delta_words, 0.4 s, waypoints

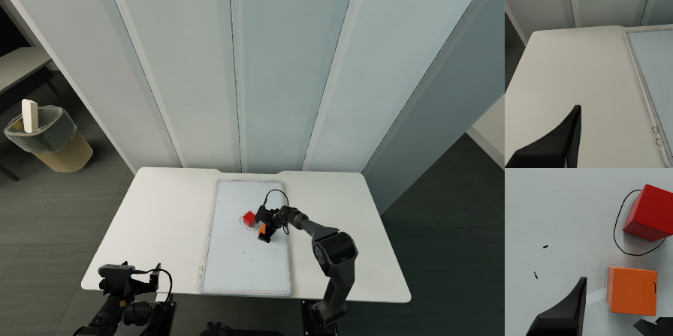R 56 908 403, -38 91 16, 42 1 91, 99. L -358 711 184, -1 55 84, 100 8 -4, 100. Camera 1000, 0 76 65, 100 0 0

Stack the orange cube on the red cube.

R right 5 down 22 away 2 tipaway 0 close 5 L right 0
